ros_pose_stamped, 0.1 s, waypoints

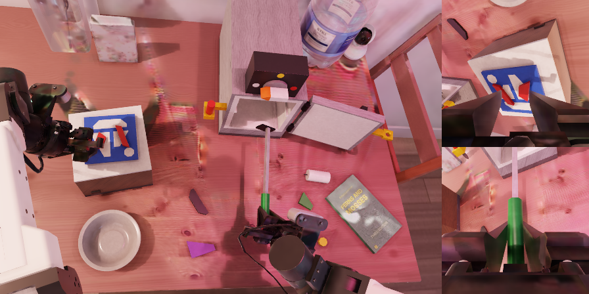R 304 -11 118, 78 18 -60, -11 -91 -41, 18. L 423 347 181, 18 -40 -90, 24 90 -36, 34. Camera 147 201 847, 38 -16 -91, -6 -99 15
right_pose: {position: {x: 0.3041, y: -0.0111, z: 0.1185}, orientation: {x: -0.883, y: 0.141, z: -0.415, w: 0.166}}
right_gripper: {position: 0.0180}
left_pose: {position: {x: 0.4230, y: 0.3468, z: 0.1814}, orientation: {x: 0.102, y: 0.969, z: -0.196, w: 0.114}}
left_gripper: {position: 0.0341}

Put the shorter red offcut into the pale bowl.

right_pose: {position: {x: 0.3071, y: -0.0145, z: 0.1156}, orientation: {x: -0.896, y: 0.116, z: -0.414, w: 0.116}}
right_gripper: {position: 0.0000}
left_pose: {position: {x: 0.4257, y: 0.3598, z: 0.1774}, orientation: {x: 0.105, y: 0.973, z: -0.175, w: 0.111}}
left_gripper: {position: 0.0347}
